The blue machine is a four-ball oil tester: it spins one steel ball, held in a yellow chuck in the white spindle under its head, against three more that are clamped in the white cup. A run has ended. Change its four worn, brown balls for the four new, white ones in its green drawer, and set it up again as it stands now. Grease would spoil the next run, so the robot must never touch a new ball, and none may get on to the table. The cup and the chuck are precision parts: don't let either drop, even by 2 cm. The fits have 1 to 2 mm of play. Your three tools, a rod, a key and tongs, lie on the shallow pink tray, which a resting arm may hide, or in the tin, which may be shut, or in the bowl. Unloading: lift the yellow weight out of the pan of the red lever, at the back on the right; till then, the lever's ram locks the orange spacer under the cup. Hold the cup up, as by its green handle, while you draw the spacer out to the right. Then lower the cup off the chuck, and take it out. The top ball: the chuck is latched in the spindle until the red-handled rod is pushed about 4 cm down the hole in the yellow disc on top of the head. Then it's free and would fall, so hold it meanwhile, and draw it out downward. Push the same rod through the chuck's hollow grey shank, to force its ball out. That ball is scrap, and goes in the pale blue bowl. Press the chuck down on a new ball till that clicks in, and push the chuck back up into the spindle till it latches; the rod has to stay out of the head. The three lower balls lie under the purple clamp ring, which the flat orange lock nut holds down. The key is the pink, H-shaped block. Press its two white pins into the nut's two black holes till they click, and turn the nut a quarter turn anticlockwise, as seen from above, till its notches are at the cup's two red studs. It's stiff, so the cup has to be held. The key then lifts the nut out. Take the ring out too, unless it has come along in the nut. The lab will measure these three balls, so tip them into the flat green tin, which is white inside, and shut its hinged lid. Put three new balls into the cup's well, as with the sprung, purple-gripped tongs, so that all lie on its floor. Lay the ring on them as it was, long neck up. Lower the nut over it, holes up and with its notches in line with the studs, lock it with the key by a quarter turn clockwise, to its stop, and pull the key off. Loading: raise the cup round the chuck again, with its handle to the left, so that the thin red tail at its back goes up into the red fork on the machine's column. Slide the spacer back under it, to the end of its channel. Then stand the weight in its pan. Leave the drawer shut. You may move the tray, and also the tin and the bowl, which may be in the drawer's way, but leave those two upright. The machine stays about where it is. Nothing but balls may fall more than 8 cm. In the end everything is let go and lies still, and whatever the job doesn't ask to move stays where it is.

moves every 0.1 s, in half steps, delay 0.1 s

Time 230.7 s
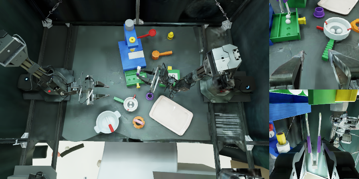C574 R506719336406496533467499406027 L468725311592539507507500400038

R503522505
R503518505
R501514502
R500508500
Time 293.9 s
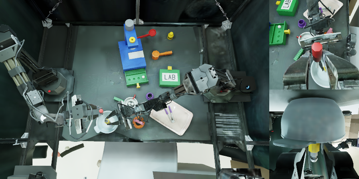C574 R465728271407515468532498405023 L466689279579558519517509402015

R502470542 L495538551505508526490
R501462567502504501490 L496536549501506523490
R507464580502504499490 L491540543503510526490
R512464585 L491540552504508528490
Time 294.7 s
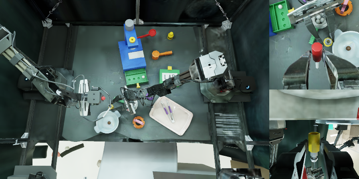C574 R471723293407519469532500405023 L464700297557581514499518402015

R533474585504504495490 L489544551503508530490
R536478582504504495490 L489544551503508530490
R540484583504504495490 L489544551503508530490
R546486583504504493490 L489548551503508532490
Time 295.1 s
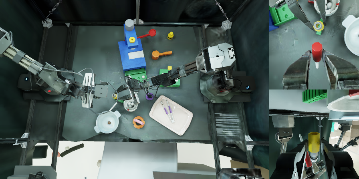C574 R477721305408524470531501405023 L463706306543589513489520403015

R545486578504504493490 L489546549503506532490
R548488575504504493490 L489544551503506532490
R555494573505504491490 L491540550502508530490
R556496571503506490490 L494536546502508528490
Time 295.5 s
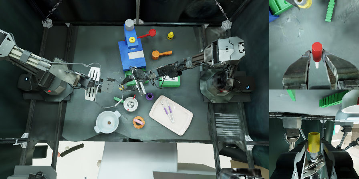C574 R484720316408528471530502405023 L461712314528595514480520404015

R560498566503506490490 L494536546502506528490
R564504565503506489490 L494536546502508530490
R565506563503506489490 L496534547502508528490
R568508560503506489490 L496534547502506528490
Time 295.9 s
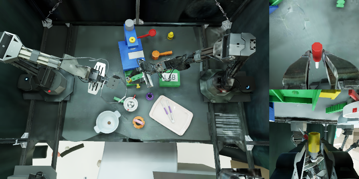C574 R496720327410535474528501404023 L460719324510598516469518407015

R571512557502506488490 L494534548502506530490
R570512550502506488490 L494532546502508528490
R545508537502506492490 L494538555503508532490
R521502519 L494542563504510537490
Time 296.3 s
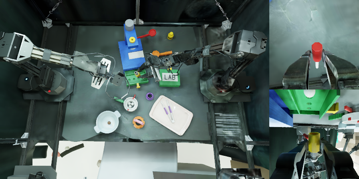C574 R506721334412541476526501403023 L459724332495598517461514409015

R507504511 L496532547503508526490
R505504510 L493532550503508526490
R503502509 L492536554503512532490
R503502509 L493530546503506526490
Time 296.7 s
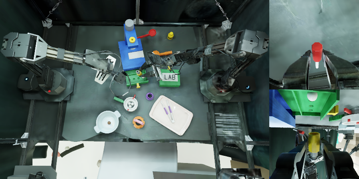C574 R508721335412541477526501403024 L458731342476595522451507413015

R502502509 L496532541502504521490
R500500506 L495534536502506520490
L495532532503506518490
L496530520501502511490
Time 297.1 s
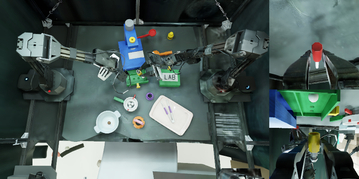C574 R508722335412542478525501403024 L457736349465590525447503415015

L497530510
L499528504
L499522502
L496522501
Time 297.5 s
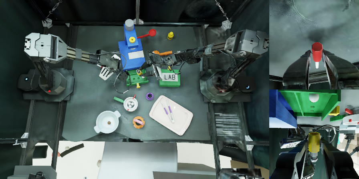C574 R508721336412542478525501403024 L458740350463589525446502416015

L493514502
L492516500
L492518500
L492520500
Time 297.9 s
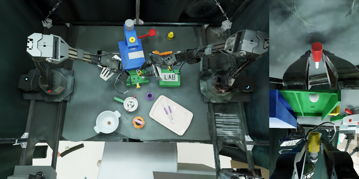C574 R508721336412542478525501403024 L458742351464590526446502416015

L489514501
L487510500
L486508498
L485506500
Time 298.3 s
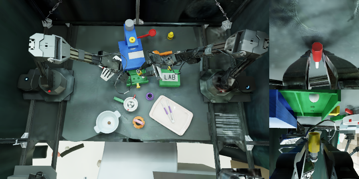C574 R508721336412542478525501403024 L458744351464590526446502416015

L488506498
L485506500
L492504500
L494502498
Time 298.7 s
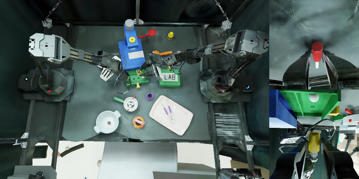C574 R508721336412542478525501403024 L457744351463589525446502416015

L498500499499500502516
L499500498499500502516
L500500500499500502512
hold
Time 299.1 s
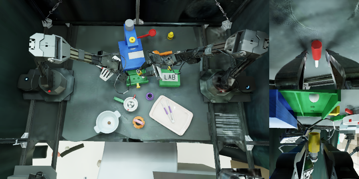C574 R508721336412542478525501403024 L457744351462589525447501415029

hold
hold
hold
hold
hold
L504500501
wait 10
R502508501 L511472491
R506516502499500498490 L525446485
R508522500 L525440480501500498500
R508530502 L529448473503494484500
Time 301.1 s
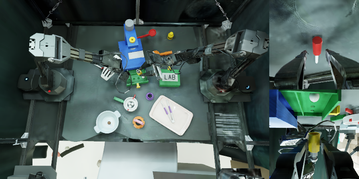C574 R508722336412541478524500403024 L459739350461589524448500415029

R510536501 L533462466504488472500
R510538501 L534472462507482464500
R510532501 L534480462508478461500
R509530498 L528486462508478461506
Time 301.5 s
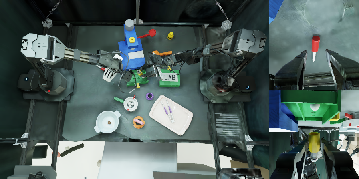C574 R509726336412542478525501403024 L465734345475594525459513410029

R509530498 L524488461508478461506
R511530499 L524488461508478461505
R509530498 L524488463507480462500
R511530499 L525488464507480462500
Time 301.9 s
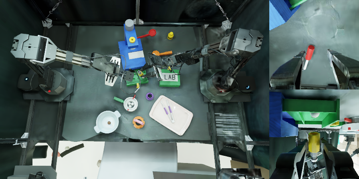C574 R510728337412542478525501403024 L470733339494596527478525406036

R509528498 L525488464508480461500
R511530499 L525488464508480461500
R510528501 L525490466510480461500
R509526498 L525488466510480461505
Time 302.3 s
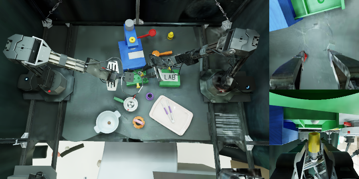C574 R511731337412542478525501403024 L476731333512594532500533405036

R506518500 L525488466510482461505
R506516495 L525488466509482463505
R506514495 L523490465509482463500
R505514497 L522488467509482463500
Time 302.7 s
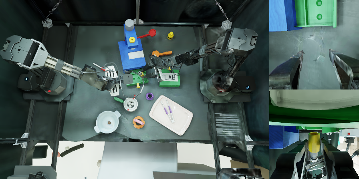C574 R511732337412542478524500403024 L481729328528587540523535409043

R505514497 L522492469511482464500
R505510497 L522492467511482464500
R502506499 L522496467510482466500
L522496469512482466506
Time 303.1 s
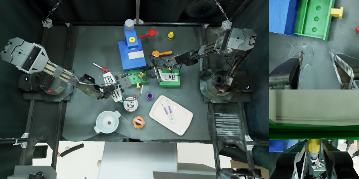C574 R511734337412543478525500403024 L485727323540578548542531415043

L524494470512482466506
L527488466513480464505
L529486465512480462500
L530486463512480462500
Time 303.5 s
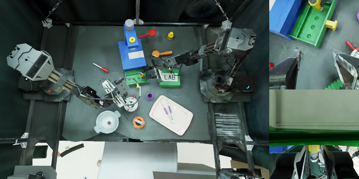C574 R512734337412543478525500403024 L490727317548564560563523425050

L527486464512480462500
L526484468511480464500
L524484470509484469500
L518486476509488476500
